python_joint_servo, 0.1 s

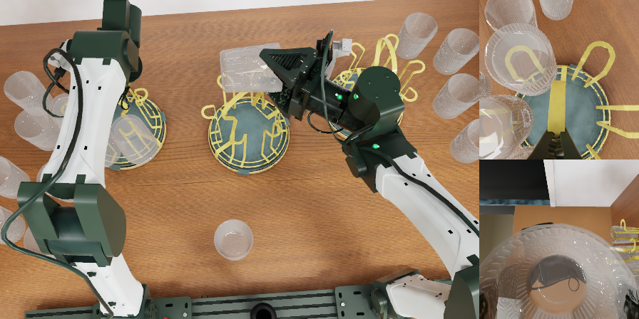R joints 16 81 50 30 -39 90, 374 -24 332, 57 82 0, 0 0 -100, 78. L joints -6 112 106 -71 -33 -66, 424 298 213, 25 52 -82, 90 -43 0, 5. Camera 15 32 903, 34 0 -94, -6 -100 -2
right.servo_j([0.286, 1.413, 0.877, 0.530, -0.684, 1.579])
right.gripper.move(0.078)
left.servo_j([-0.100, 1.953, 1.844, -1.232, -0.573, -1.149])
left.gripper.move(0.005)

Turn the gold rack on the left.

right.servo_j([0.284, 1.408, 0.875, 0.533, -0.685, 1.579])
right.gripper.move(0.037)
left.gripper.move(0.000)
